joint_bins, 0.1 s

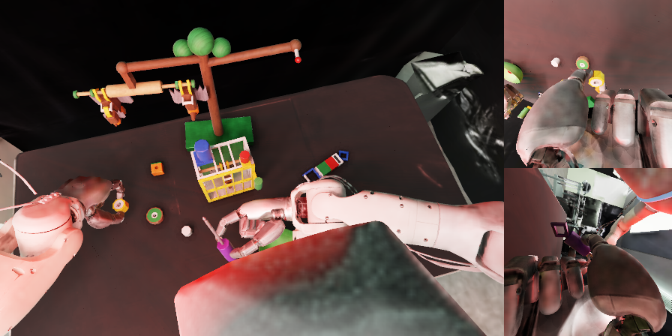R joints 51 -44 13 103 -57 13 0, 276 60 149, -57 80 -17, -74 -42 52, 22, tips -42 -82 196, -40 -112 197, -23 -78 100, -3 -80 92, 15 -86 82. L joints 97 -68 -24 98 -95 14 -11, 448 285 94, -8 -7 -99, 100 -1 -8, 27, tips -43 83 194, -42 120 196, -19 78 98, 0 79 93, 19 85 82. Camera 190 34 806, 35 -10 -93, -27 -96 0

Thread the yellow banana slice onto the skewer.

128 128 128 128 128 128 128 0 128 128 128 128 128 128 128 128 128 128 128 128 128 128 128 135 128 132 134 134 141 136 0 128 128 128 128 128 128 128 128 128 128 128 128 128 128 128
